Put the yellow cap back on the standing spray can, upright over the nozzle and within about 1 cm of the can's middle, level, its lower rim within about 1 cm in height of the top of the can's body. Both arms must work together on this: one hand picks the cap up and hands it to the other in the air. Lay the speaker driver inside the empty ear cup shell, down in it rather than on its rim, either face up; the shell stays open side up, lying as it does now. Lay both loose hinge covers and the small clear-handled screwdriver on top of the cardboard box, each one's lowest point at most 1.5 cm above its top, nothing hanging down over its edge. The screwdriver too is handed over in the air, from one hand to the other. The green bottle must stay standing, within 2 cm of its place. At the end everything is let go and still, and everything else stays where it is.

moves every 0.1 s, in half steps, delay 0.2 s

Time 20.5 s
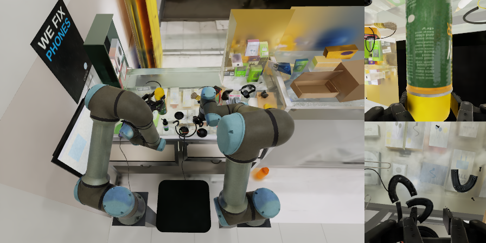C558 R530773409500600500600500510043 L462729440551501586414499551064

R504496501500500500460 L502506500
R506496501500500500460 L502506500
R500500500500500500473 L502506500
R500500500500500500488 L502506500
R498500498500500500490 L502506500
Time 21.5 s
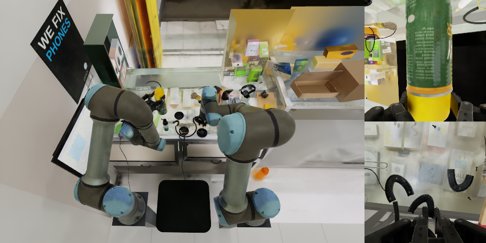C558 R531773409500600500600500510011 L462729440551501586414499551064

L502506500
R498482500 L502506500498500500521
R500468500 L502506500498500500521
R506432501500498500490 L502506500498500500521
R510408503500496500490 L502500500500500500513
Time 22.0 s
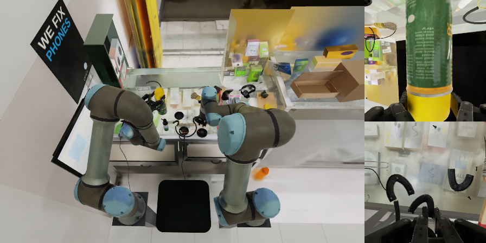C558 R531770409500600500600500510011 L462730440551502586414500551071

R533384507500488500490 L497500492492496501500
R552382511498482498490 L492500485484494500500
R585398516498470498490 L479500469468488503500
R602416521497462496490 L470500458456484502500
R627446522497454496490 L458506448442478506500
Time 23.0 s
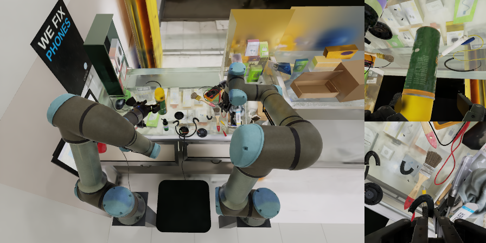C558 R568739416505600498583497555011 L450735426531554578405518526068

R645488525497448496490 L432542488432474506480
R645486525495448497490 L432544492432474506487
R645488525495448497490 L434550493434474508500
R645488525495448497490 L439552495434474506500
R643492525497446496490 L450558491432474506500
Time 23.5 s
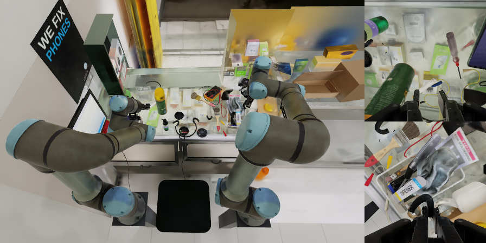C558 R600735422508600498554497584011 L436745423515589543402519496031

R645494525497446496490 L456562490432474506500
R633516523497444496490 L474562488436478507500
R620536521495442495490 L482560488442480506500
R587570514495442495490 L493546491458484504500
R562588509497446496490 L495532495472488502500
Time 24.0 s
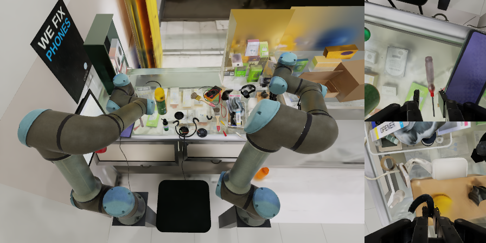C558 R631737427512599500514498599011 L427759420506600495404505472031

R529592502498460498490 L500516498488494500500
R514582502498472498490 L500506500
R502554500498488498490
R500534500500494500490
R500512498
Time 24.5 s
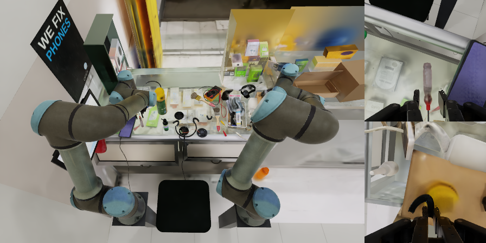C558 R639754428514599502484500599011 L427764419506598483406500467031

R500506500
hold
hold
hold
R500502500500500500514 L502506500
R500502500500500500511 L502512498
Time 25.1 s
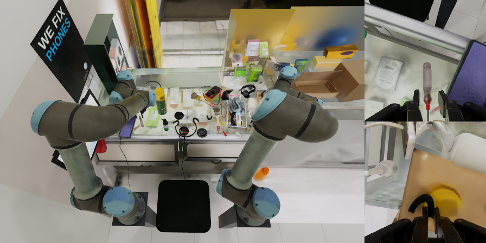C558 R638755428514599502484500599011 L427764420506598484406500466031

R500500500500500500511 L503526495500498500500
L507536491
R498486498500496500500 L507540491
R496470499498494500500 L507536491500498500500
R478442499498486502529 L503526495
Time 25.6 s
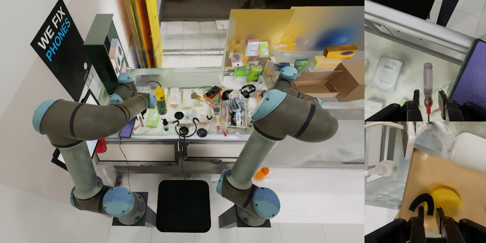C558 R638755428513599502484500599021 L428768419506599484406500465031

R462426500498480502529 L503518495
R423426499498472502529 L502508498498500500469
R400436496498470502516 L502504498498500500469
R372458497499470504500 L502502500498500500470
R362474494499470504500 L502502500500500500485
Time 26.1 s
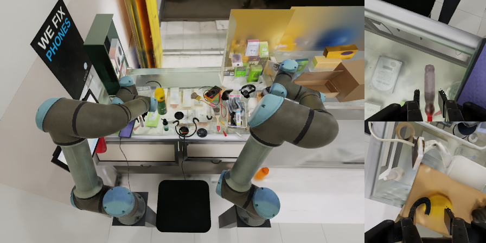C558 R627742428512599502468502595051 L428772418506598484407500464016

R353488493497470505500 L502488500500498500485
R353490493496470503500 L502472500500494500485
R353490493496472503500 L506434497500484500490
R353490493498472502500 L510406499500476500490
R353490491499472504500 L529384492500468500490
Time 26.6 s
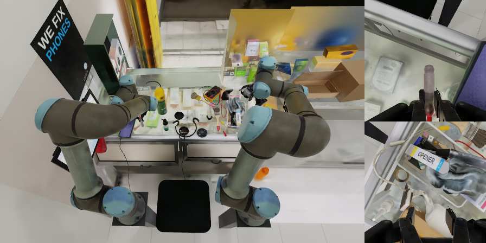C558 R596738426508600502447502585050 L428768418507598484408500461016

R355490491499472504500 L544378485500464500490
R355494493497472505500 L575390473500460500490
R356496495498470502500 L590406467500458500490
R362518494498468502500 L613434457500460500490
R368536493497466505500 L621450454500462502490
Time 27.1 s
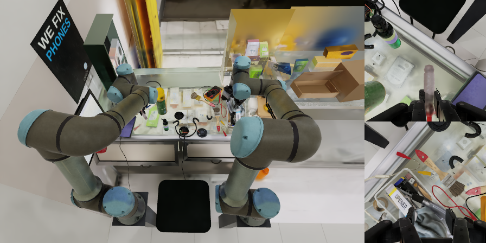C558 R564737425505600502430502572050 L440743414511598486423500437016

R392572496497464505500 L630464449500466502490
R412594495497464505500 L632470450500466500490
R445610496499468504500 L634474448502466500490
R465608497497472505500 L634474450500466500490
R486584498498480502500 L620476452500470500490
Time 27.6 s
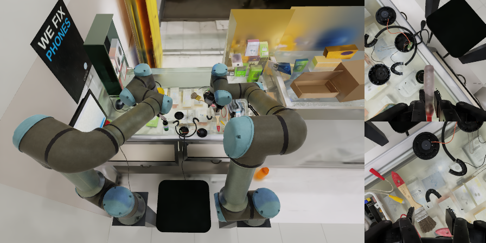C558 R540752424501600501414501551050 L468735403514598490444500417016

R492560497498486500500 L607478458500472500490
R498526498 L579484470502480500490
R498512498 L556488480500486500490
L525494490
L511496494
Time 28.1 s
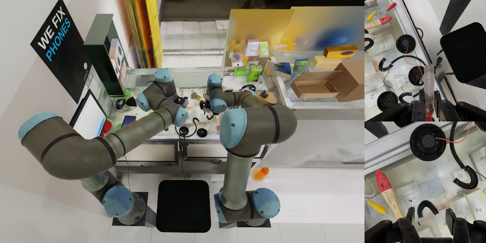C558 R539764424500600500409500542050 L490731394516599493461500408016

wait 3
R502506500
R504514501500496500500
R506526501500494500500
R508534501500492500500
R506534501
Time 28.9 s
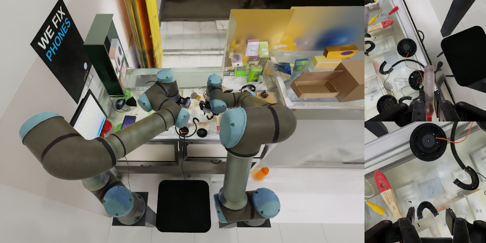C558 R539767424500600500408500540050 L492730394516598493462500408016

R506532501500496500500
R504522501
R504516499
R502506500500500500472
R502502500500500500472
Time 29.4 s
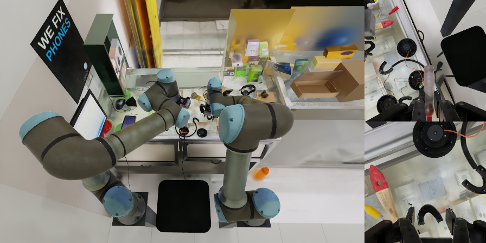C558 R540772424500600500407500537050 L492730394516598493462500408016

R502500502500500500472
R502500502500500500482
R500500502500500500482
R500500500500500500482
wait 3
R500482500500492500490
R500466500500486500490
R502424502500468500490
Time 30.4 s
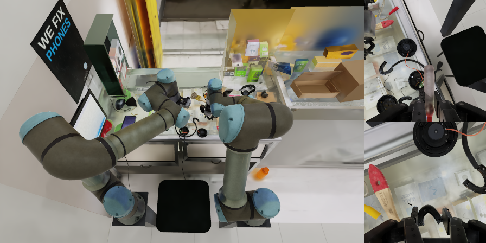C558 R540773424500600500407500537040 L492730394516598493462500408016

R507398503500456500490
R519372505500438500490 L511500508
R529370506500432500490 L522500515
R552382511500426502490 L549502531
R568398512502424502490 L564502539
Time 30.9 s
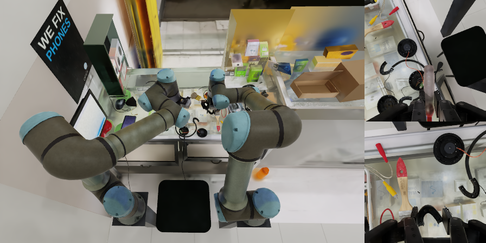C558 R542751424500600499400500501040 L493730395516598493462500408016

R597428516502424502490 L591502555
R610446518502424500490 L602502564
R630476521500428500490 L613504570
R639490522500430500490 L613504568
R649506521500432500490 L600504560
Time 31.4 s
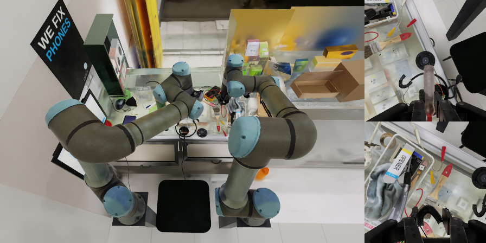C558 R563735427500600500417500445040 L513730407516598493462500408016

R649514523500434500490 L589504554
R649520523500434500490 L562504537
R651520524500436500490 L545504528
R649524523500434502490 L520504511
R647528523500434502490 L509504505
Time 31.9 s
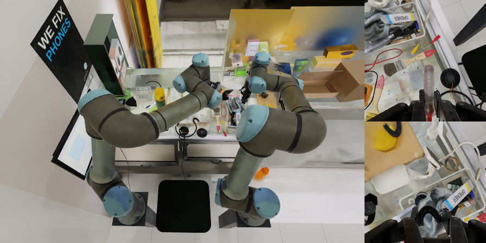C558 R597738432500600499456499410040 L531730418516598493462500408016

R620548519500436502490 L500504500
R599564516502438500490 L500504500
R558574510502452500490 L498504500
R535574505500464500490
R510552501500482500490
